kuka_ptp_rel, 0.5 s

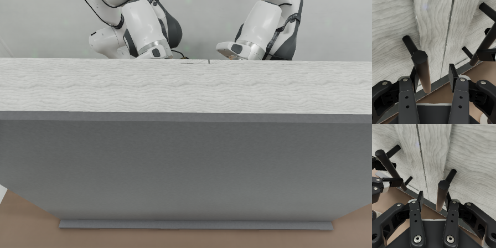R joints 33 2 -5 -108 4 162 -4, 652 -37 378, 67 40 -62, 51 -86 0, 44. L joints -34 -1 2 -111 -7 164 8, 653 64 379, 68 -40 -61, -51 -86 0, 45. Camera 1055 -30 879, -60 0 -80, -1 100 1

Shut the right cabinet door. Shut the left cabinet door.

R: PTP_REL {A1 -0.02, A2 0.18, A3 -0.06, A4 0.27, A5 -1.00, A6 -0.49, A7 0.93}
R: GRIP(44.8)
L: PTP_REL {A1 -0.42, A2 0.09, A3 0.51, A4 -0.10, A5 0.04, A6 0.15, A7 -0.02}
L: GRIP(44.6)
